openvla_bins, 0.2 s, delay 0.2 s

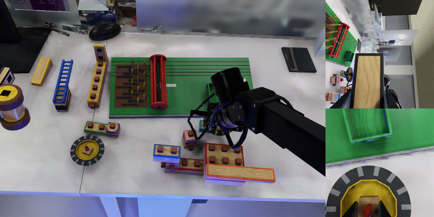R 152 30 749, 0 11 99, 99 13 -1, 19. L -319 -33 541, 73 -51 46, 12 -58 -81, 31. Camera 701, 4 -57 -82

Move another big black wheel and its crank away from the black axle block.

95 123 106 130 130 139 0 128 128 128 128 128 128 0
